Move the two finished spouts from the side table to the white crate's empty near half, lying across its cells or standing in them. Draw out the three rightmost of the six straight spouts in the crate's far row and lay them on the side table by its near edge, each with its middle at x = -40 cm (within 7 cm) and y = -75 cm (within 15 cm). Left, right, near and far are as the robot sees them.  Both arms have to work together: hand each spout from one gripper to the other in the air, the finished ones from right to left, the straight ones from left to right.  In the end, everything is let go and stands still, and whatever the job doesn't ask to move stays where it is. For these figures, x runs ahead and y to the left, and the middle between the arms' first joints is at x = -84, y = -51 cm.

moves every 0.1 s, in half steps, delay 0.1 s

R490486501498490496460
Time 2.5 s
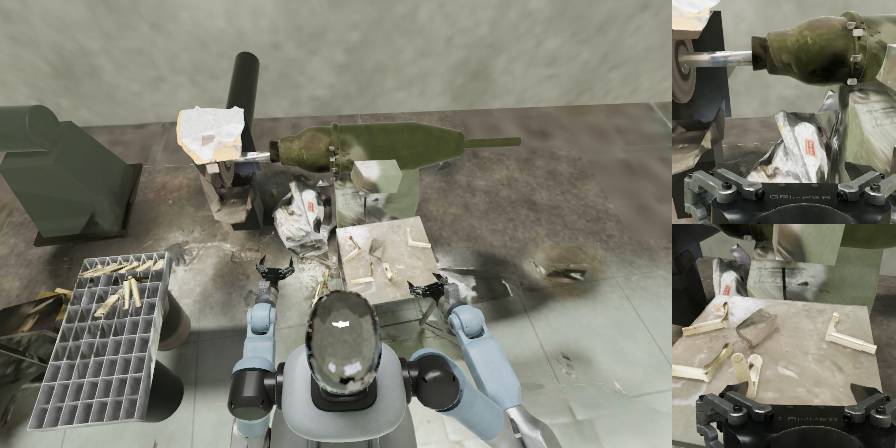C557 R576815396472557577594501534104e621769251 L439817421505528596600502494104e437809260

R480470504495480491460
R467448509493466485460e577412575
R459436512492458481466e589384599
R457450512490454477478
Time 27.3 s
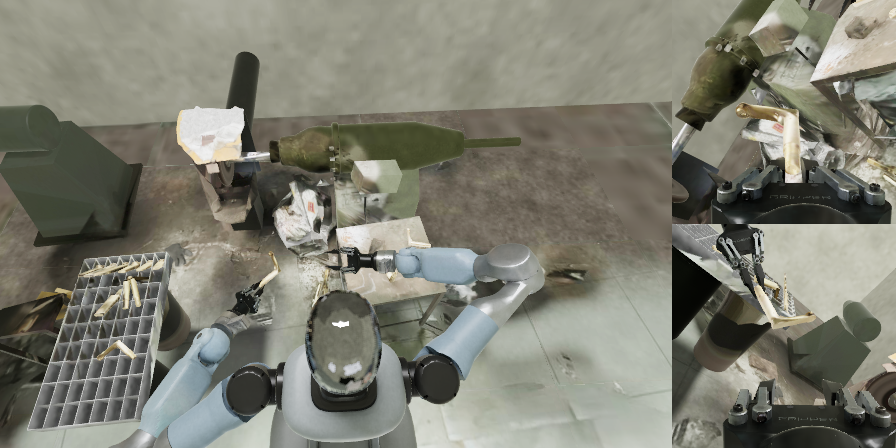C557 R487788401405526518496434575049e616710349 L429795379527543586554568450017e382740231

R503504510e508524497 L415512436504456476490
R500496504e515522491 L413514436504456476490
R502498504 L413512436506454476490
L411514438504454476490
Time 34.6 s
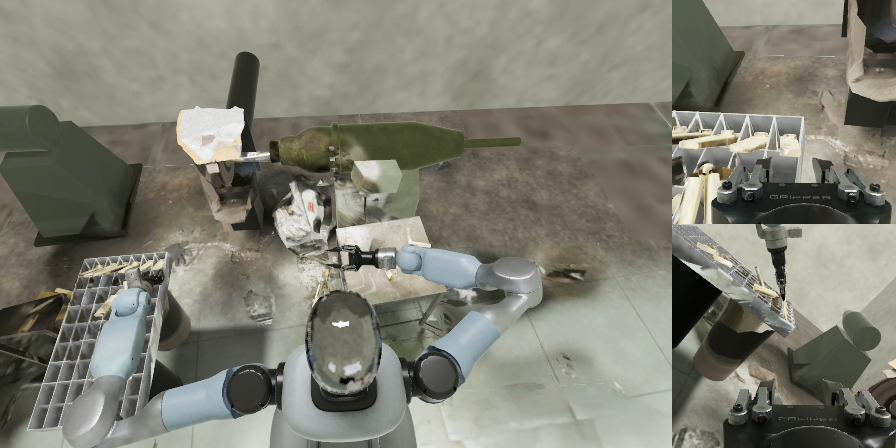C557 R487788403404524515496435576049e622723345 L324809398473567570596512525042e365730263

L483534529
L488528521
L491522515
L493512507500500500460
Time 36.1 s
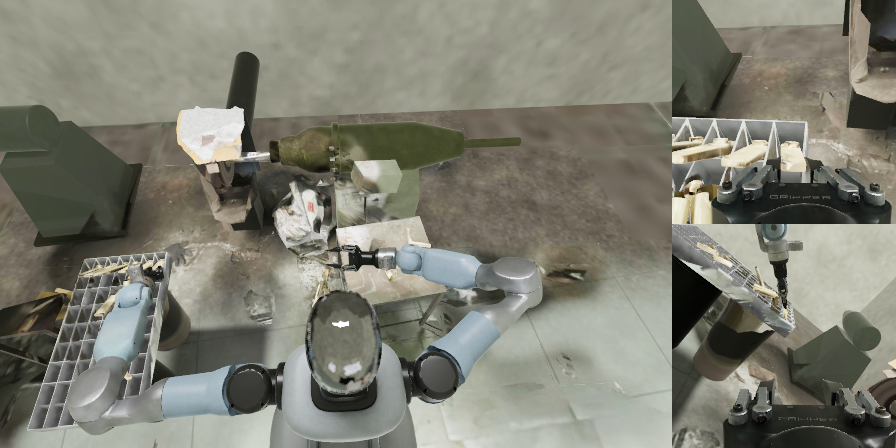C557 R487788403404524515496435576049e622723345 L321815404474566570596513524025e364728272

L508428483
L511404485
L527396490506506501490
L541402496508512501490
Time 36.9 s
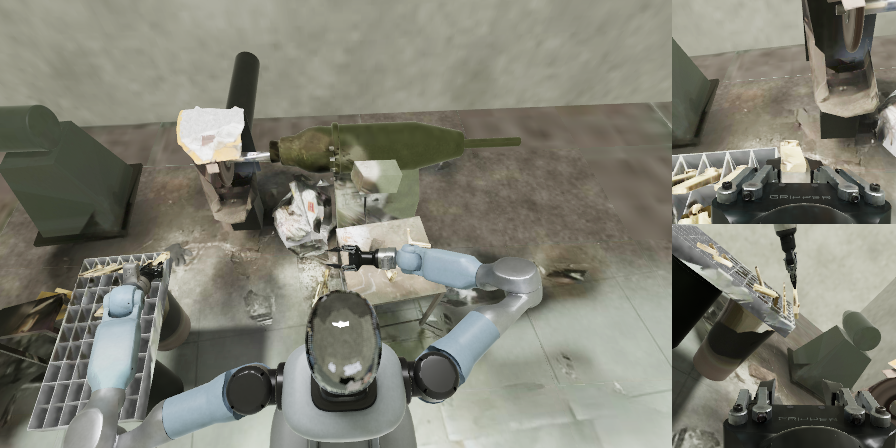C557 R487788403404524515496435576049e622723345 L337791398485561578599516507025e368733253

L636496502515548507490
L636496502517548508490
L636496502517548508490
L637498500517548510490
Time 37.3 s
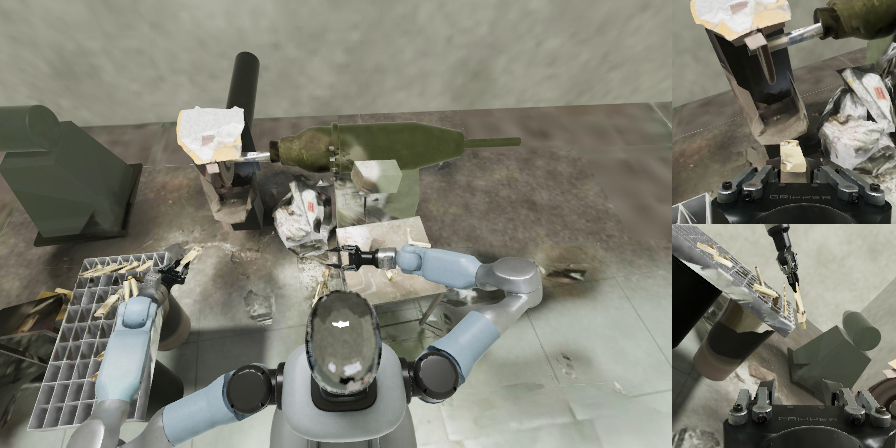C557 R487788403404524515496435576049e622723345 L364790399510551585594523475025e370733248

L634496502517546510490
L636498502515548507490
L638496503515548507490e489506529
L634496502517548508490e487506537
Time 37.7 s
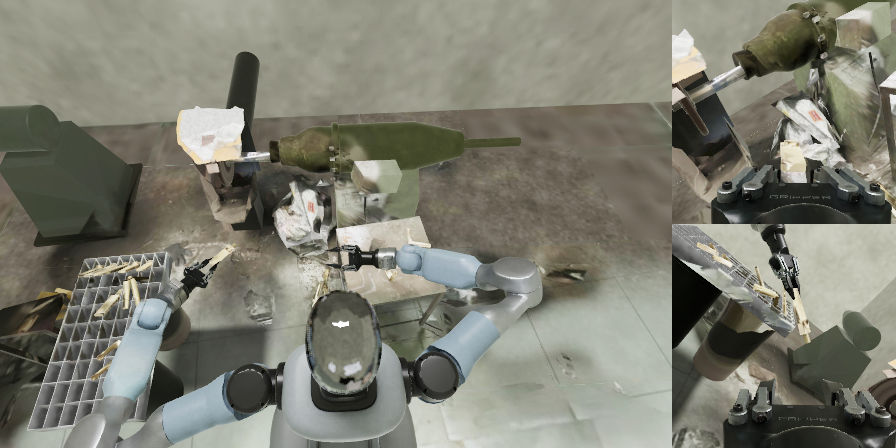C557 R487788403404524515496435576049e622723345 L391790400536543583579533449025e369732251

L634490504519548508490
L634490504517548508490
L632494502517546508490
L632494502517548508490
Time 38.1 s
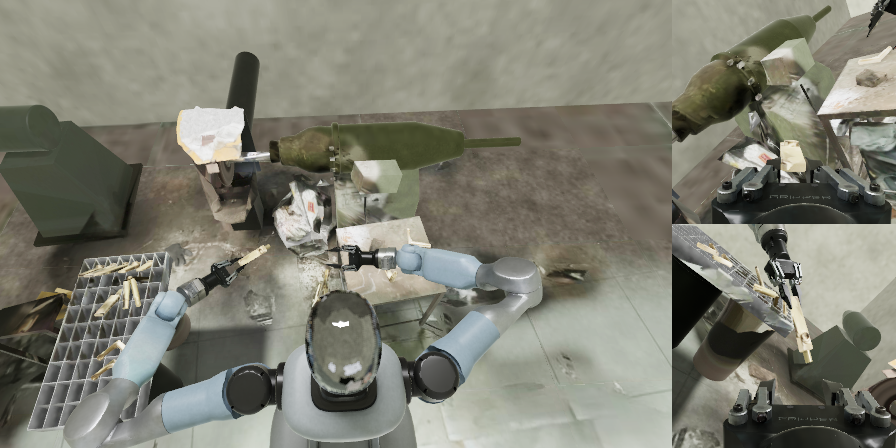C557 R487788403404524515496435576049e622723345 L418790400560537571555545430025e366731262

L630494502517546508490
L630494502517546510490
L627496499515546507490
L624496501515546507490
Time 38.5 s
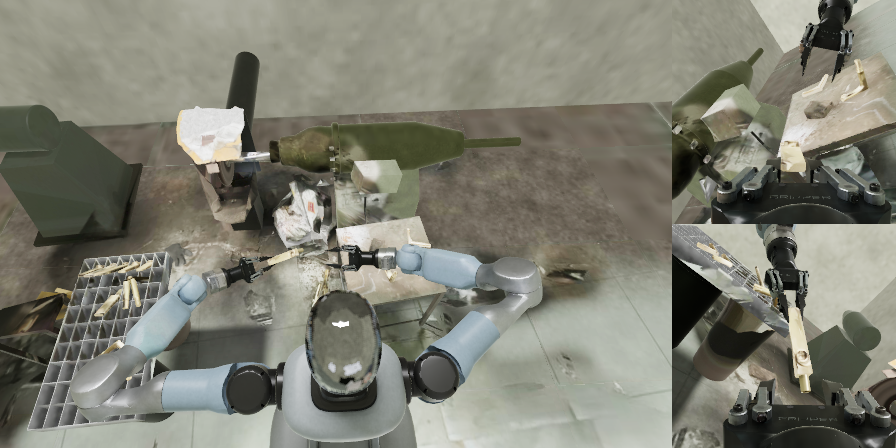C557 R487788403404524515496435576049e622723345 L445789400579534551526557422025e363726282

L598498503513536507490
L578496503512528505490
L540494506506514501490
L514492505
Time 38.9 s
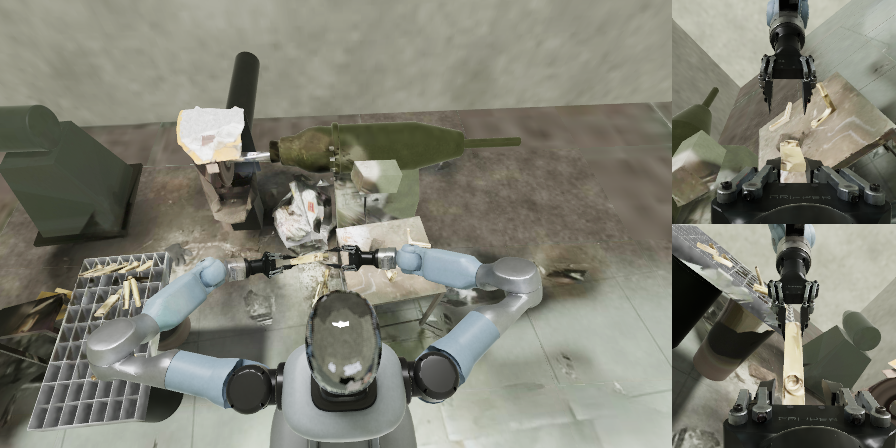C557 R487788403404524515496435576049e622723345 L464789400588535533504564423025e364722300

L499494506
L502492502
L504492500
L504492500
L504494500
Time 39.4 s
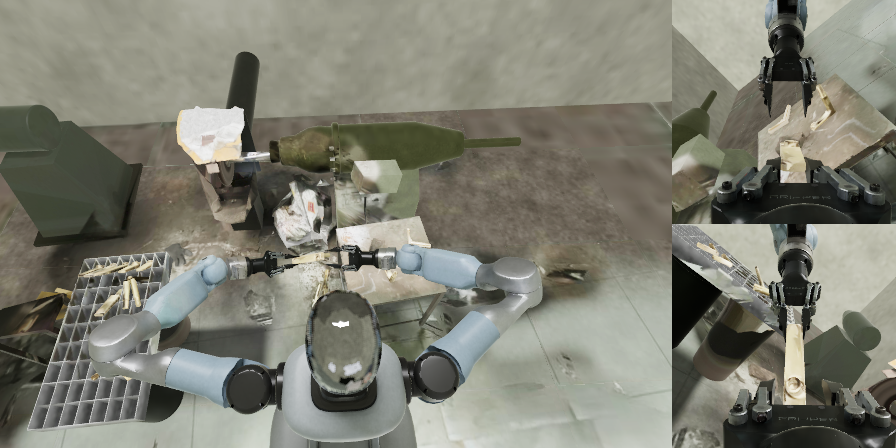C557 R487788403404524515496435576049e622723345 L464789400588534533504564423025e365721302

L502496502
hold
hold
hold
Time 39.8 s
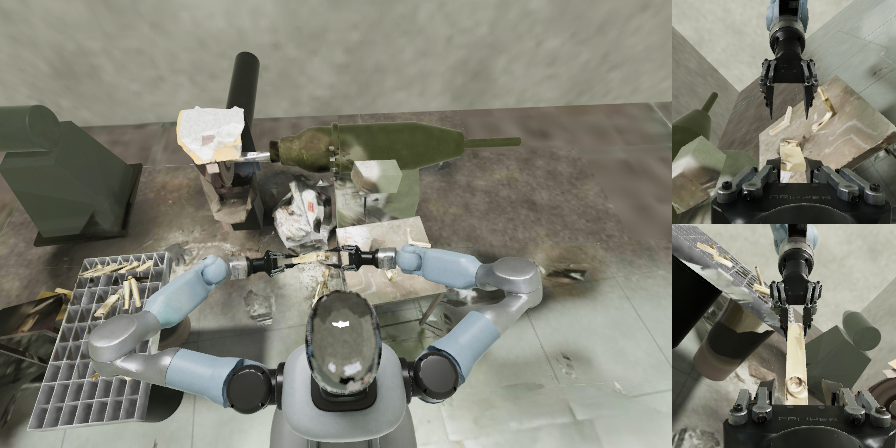C557 R487788403404524515496435576049e621723346 L464788400588534533504564423025e365721302

hold
R488502501
R478506502
R463508505502500502500
R455512506
R451514506
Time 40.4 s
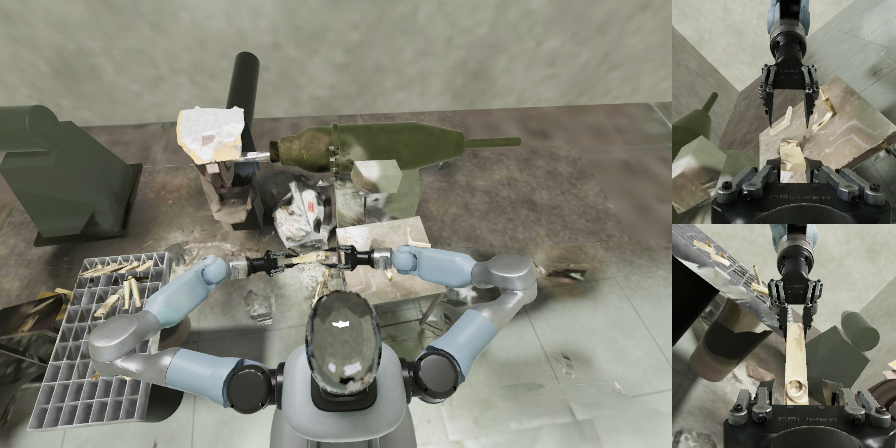C557 R483790404404523516497434575049e619724349 L464788401588534533504564423025e365721302

R451512506502500502500
R461508507e476520522
R470510503
R484504503502500500460
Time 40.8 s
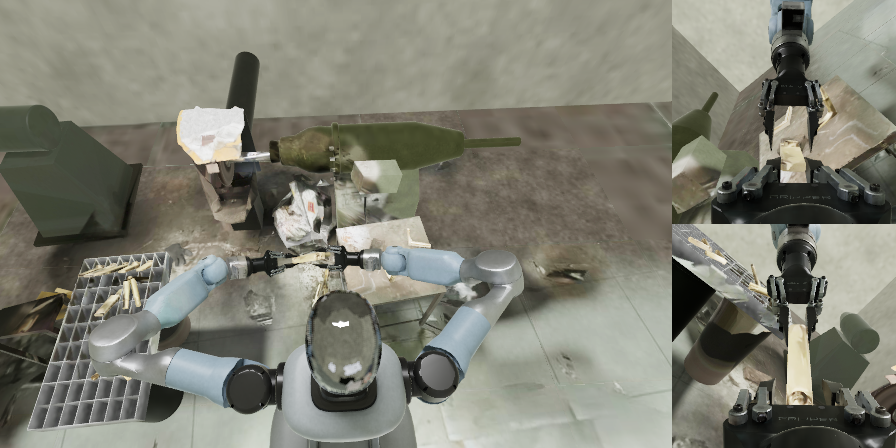C557 R474792405404522516497434575049e613727354 L464788401588534533504564423025e365721302

R492500501502500500460
R496500500500500500461
R496500498500500500475
R496500498500500500475
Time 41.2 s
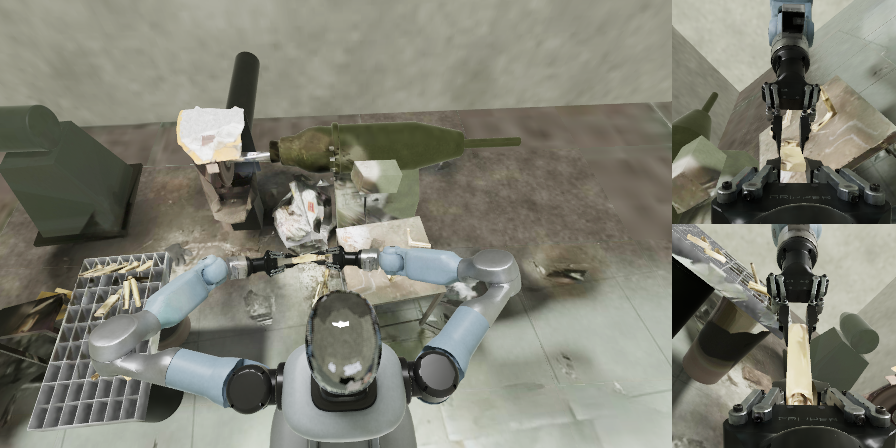C557 R473792405404522517497433574026e612728355 L464788401588534533504564423025e365721302

R498500498500498500475
hold
hold
hold
hold
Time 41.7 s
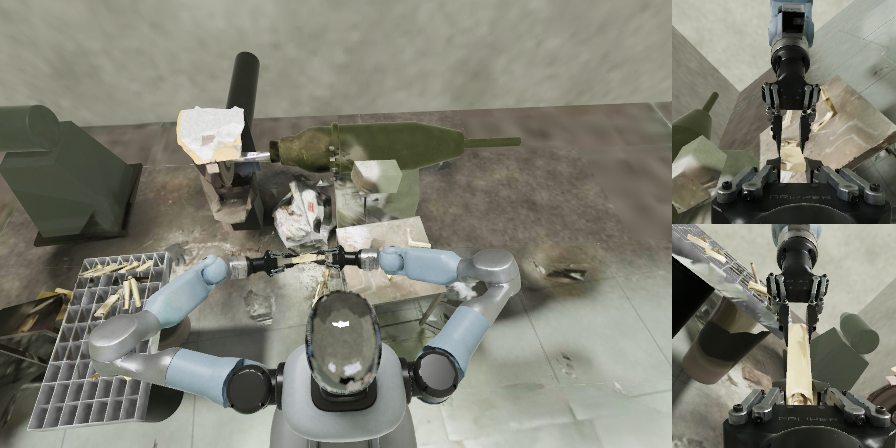C557 R473792405404522516497433574026e612728355 L464788401588534533504564423025e365721302

L500500498500500500523
L500500498500500500523
L500500498500500500520
R500496504 L496504498500498502506
R528496505498504500490 L473496489
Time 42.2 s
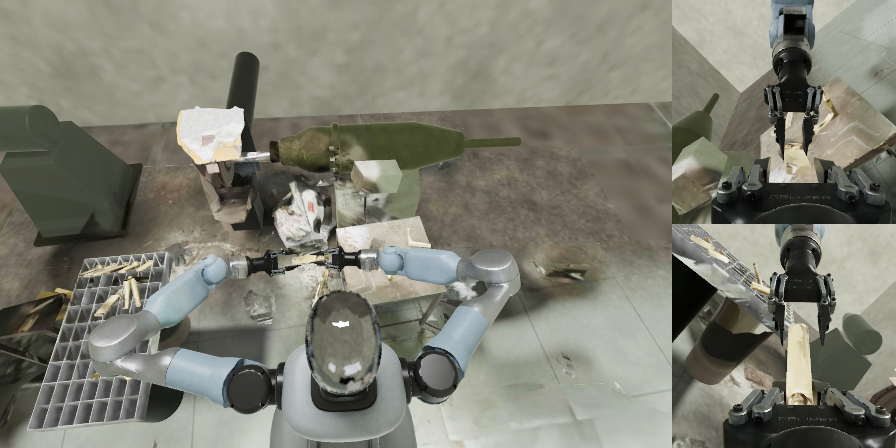C557 R473793405404523515496433574026e613728354 L465788401588533533505564424046e365722301

R556498507494508499490 L449486483498498500500
R594502509486518499490 L417484482494488497500
R610502506480524496490 L395488482492478495500
R622504505474532494490 L385502485487466493500
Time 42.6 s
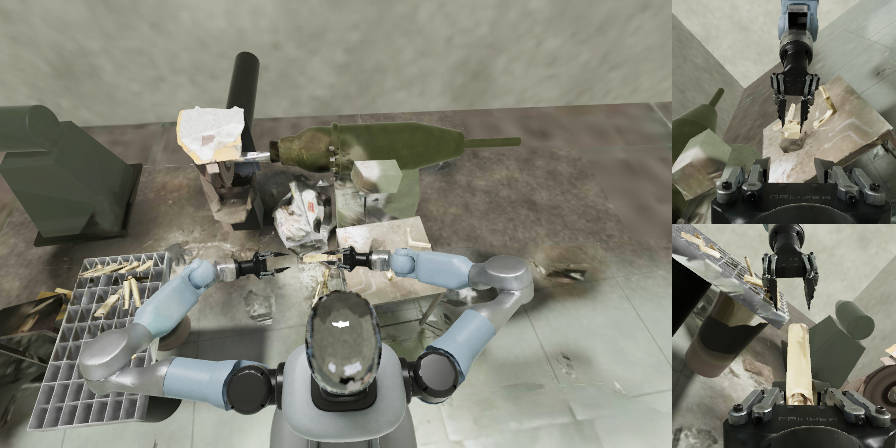C557 R483793406405524520501437578026e619727349 L456785398587533535507563423046e363723293

R622500503472538493490 L386512490483460492500
R622502501470538493490 L386516490481458490500
R621500499470536495490 L386514492481456490500
R620500503470538495490 L386516492481456490500
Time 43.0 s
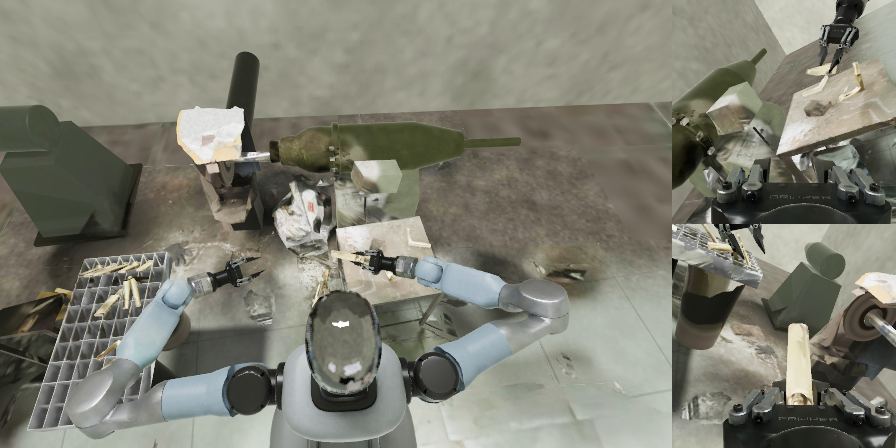C557 R509796407414535538519454586026e633723328 L432787395577533554532553421046e364729271

R622502503470538493490 L388512490481456490500
R620500503470538493490 L386516490481456490500
R622498505472538493490 L386516490481456488500
R618502505472538493490 L384518489481456490500
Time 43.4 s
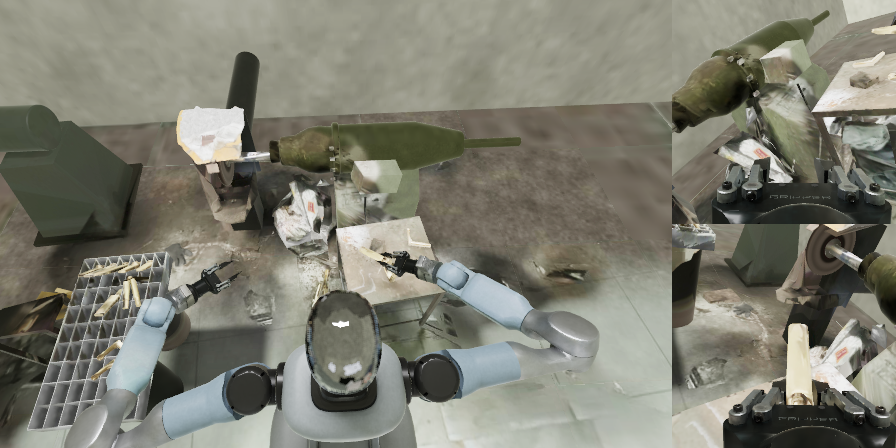C557 R539798408431552551544474586026e641723304 L405790394557538573563537432046e369734253

R616508509472538495490 L380518491481454490500e524526452
R608530508472538495490 L382518491481454490500e522526460
R608548510472538493490 L382514491481456490500
R602568507471538491490 L382512491481456490500
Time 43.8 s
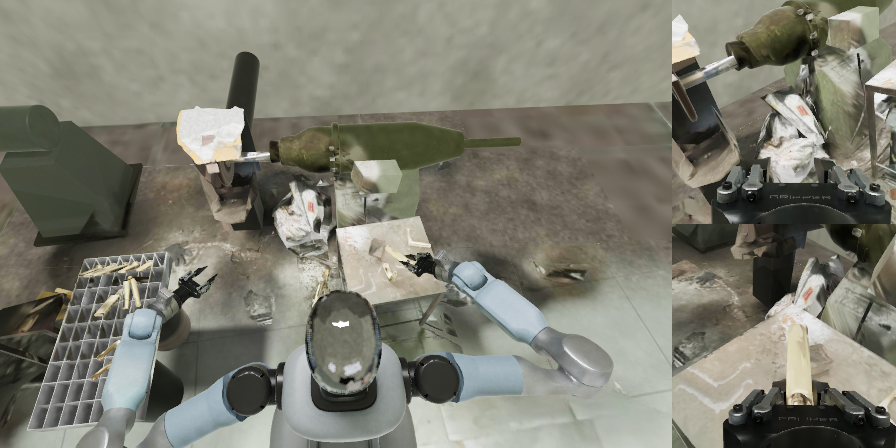C557 R562804408449566555566489575026e642725292 L382794391535546582585522452046e373738244

R596578507470538493490 L380514491481454490500
R582586501476530494490 L382516489481454490500
R576588501482522494490 L382514491481456490500
R558584499490512497490 L380514491481456490500e495514514
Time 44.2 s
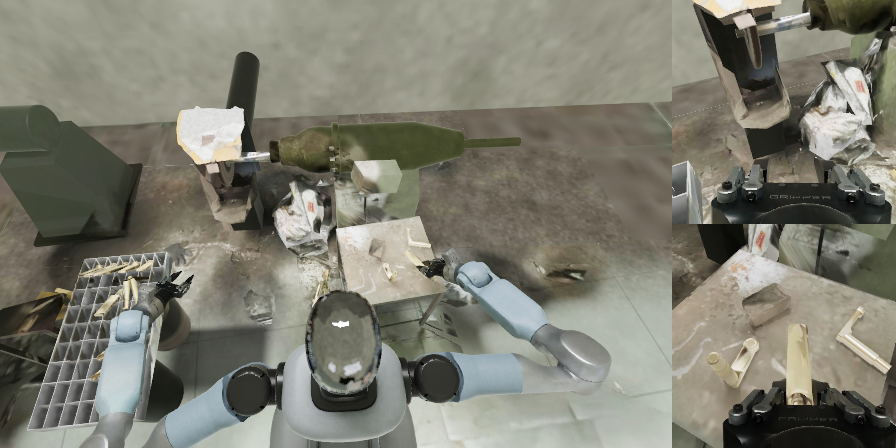C557 R579819409465577553581497558026e642725294 L358798389512556582597510479046e374739243

R544576500496506500490 L380514491483456492500e490510523
R530564499 L380516495487464493500
R520552498 L380520497487470493500
R510534499 L373524502490480497500
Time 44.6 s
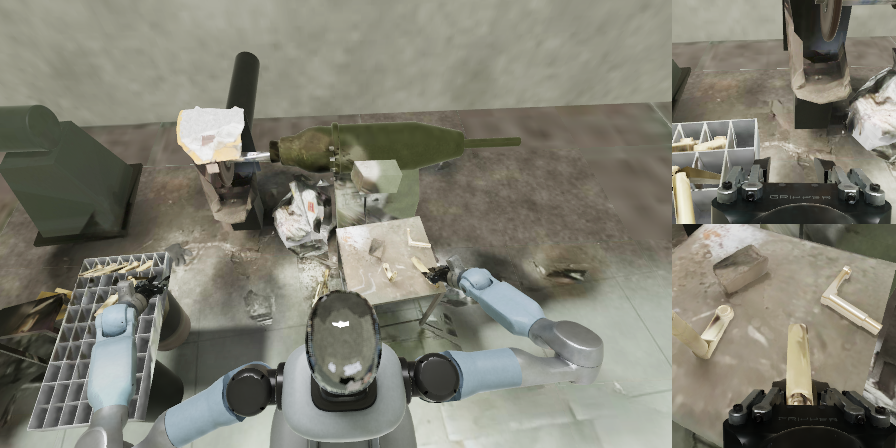C557 R587833410467579552583498555026e642724300 L335801388494565576600503506046e371739248

R506526499 L375526507494490499500
R502512500 L391526502496494500500
R502506498 L410522500
L452514498
